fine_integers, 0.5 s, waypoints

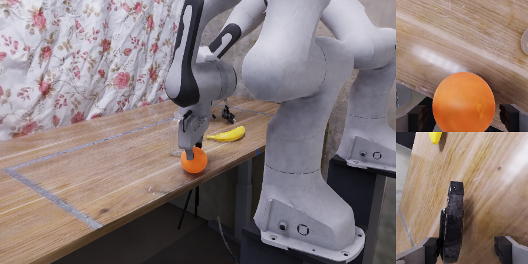R 593 -314 39, -47 -36 -80, 64 48 -59, 58. L 333 162 68, -1 0 -100, 42 -91 0, 77. Camera -295 907 436, 61 -73 -31, -77 -64 0
59321,-31435,3949,-12248,-24613,8142,5785,33296,16179,6759,30675,6752,-83,7674

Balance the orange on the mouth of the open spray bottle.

57279,-27311,9941,-14385,-24519,6585,7177,33545,16207,5529,30676,6759,-63,6145
